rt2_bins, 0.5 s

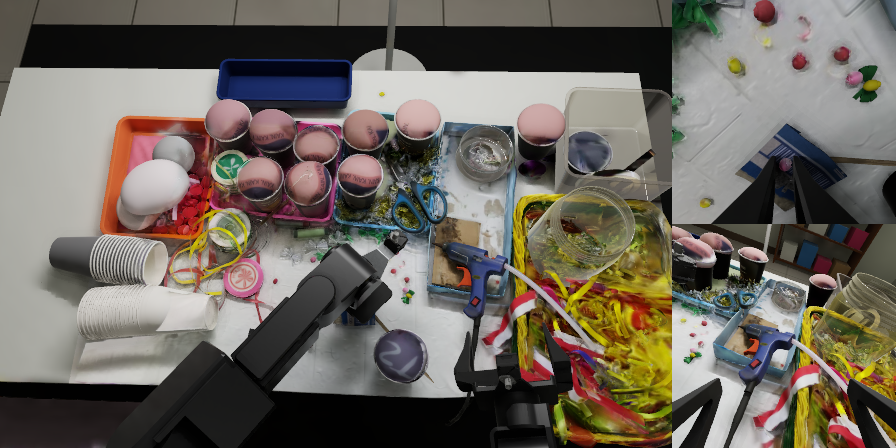R 451 -226 123, 95 0 -32, 10 -95 29, 99. L 528 -18 22, 7 -7 -100, -68 -73 1, 13. Camera 308 -28 932, 35 5 -93, 4 -100 -4

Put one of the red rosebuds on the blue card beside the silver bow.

0 130 130 131 129 127 129 9 128 128 129 128 129 128 208
